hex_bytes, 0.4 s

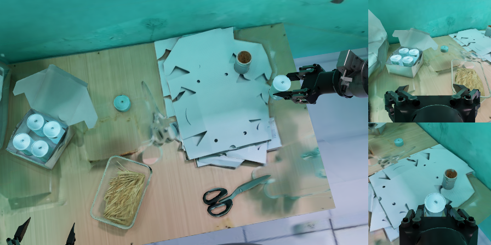R 236 1031 425, -60 76 24, 37 0 93, 40. L -289 1003 95, 9 57 81, 99 2 -12, 97. Camera 1128, 0 95 31, 100 0 0

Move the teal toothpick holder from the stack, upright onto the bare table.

68D83E81A7FC7FA807B31800800800800800800000
